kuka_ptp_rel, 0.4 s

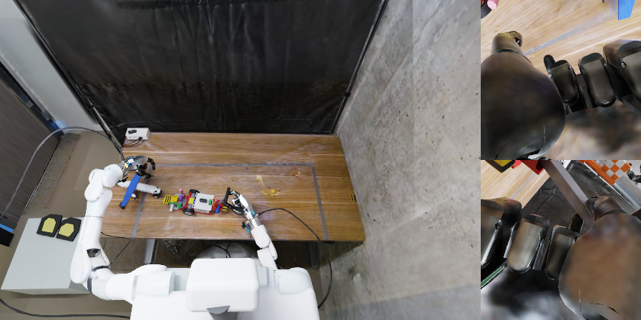R joints -79 -1 -6 -102 -19 23 7, 456 21 157, 26 96 -8, -96 26 5, 11, tips -24 -151 235, -24 -171 237, -7 -144 142, 13 -146 138, 32 -150 128. L joints 48 65 -5 -97 10 -6 -52, 562 386 251, -5 -33 -94, 99 14 -10, 38, tips -34 145 233, -35 192 233, -12 152 144, 5 158 133, 24 162 123. Camera -106 -29 1373, 55 -2 -83, -2 -100 2

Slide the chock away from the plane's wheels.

R: PTP_REL {A1 1.98, A2 -11.22, A3 -7.23, A4 -1.08, A5 6.44, A6 -3.12, A7 -9.30}
R: GRIP(0.0)
L: GRIP(39.7)
